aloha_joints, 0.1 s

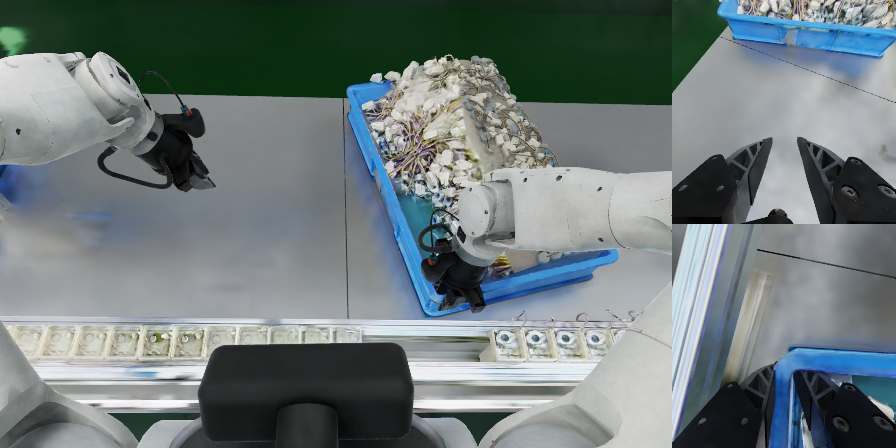R joints -145 49 109 -104 45 5 46, 334 -237 73, -18 14 -97, 95 29 -13, 15. L joints -41 -60 73 -81 -91 13 -43, 515 206 201, 19 -39 -90, -91 -42 0, 31. Camera -5 -6 850, 55 -3 -84, -1 -100 3
[-0.720, -1.040, 1.275, -1.408, -1.595, 0.224, -0.759, 0.39, -2.523, 0.856, 1.901, -1.809, 0.788, 0.083, 0.798, 0.18]

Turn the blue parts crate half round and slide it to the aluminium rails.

[-0.720, -1.040, 1.275, -1.408, -1.595, 0.224, -0.759, 0.40, -2.560, 0.864, 1.978, -1.867, 0.886, 0.115, 0.734, 0.17]
